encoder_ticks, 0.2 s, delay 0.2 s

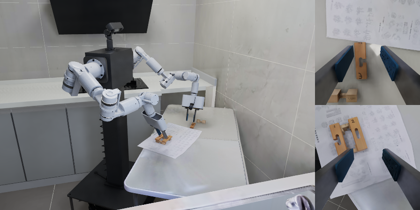R joints -26 64 14 -97 63 67 8, 416 -140 88, 23 40 -89, 87 -50 0, 49. L joints -135 -82 138 -71 -52 86 51, 516 218 60, -2 -35 -94, -100 4 0, 45. Camera 846 -1413 778, -32 88 -34, 94 34 0
1749,2777,2209,944,2767,2812,2133,49,508,1112,3613,1242,1451,3030,2626,45

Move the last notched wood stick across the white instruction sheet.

1751,2777,2212,943,2768,2809,2132,48,500,1145,3588,1292,1437,3016,2684,45
